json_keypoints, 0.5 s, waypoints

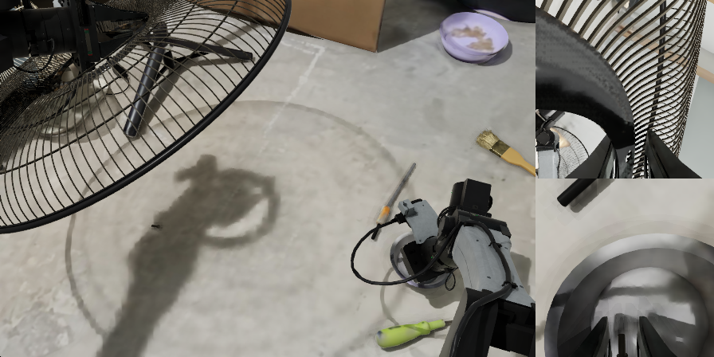R 444 -275 30, 25 24 -94, 65 -76 -2, 19. L 465 200 437, 66 -71 -23, 46 14 88, 20. Camera -26 -137 879, 55 17 -82, 29 -96 0
{"right": {"points": [414.4, -304.0, 142.0, 431.7, -260.0, 30.0, 457.0, -289.7, 29.1]}, "left": {"points": [385.4, 285.0, 464.8, 474.2, 202.6, 454.3, 456.0, 196.9, 419.5]}}

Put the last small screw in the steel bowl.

{"right": {"points": [404.5, -239.4, 213.5, 421.2, -182.8, 106.7, 453.4, -213.1, 104.9]}, "left": {"points": [385.6, 285.0, 464.7, 469.8, 201.1, 445.4, 460.6, 198.3, 427.9]}}
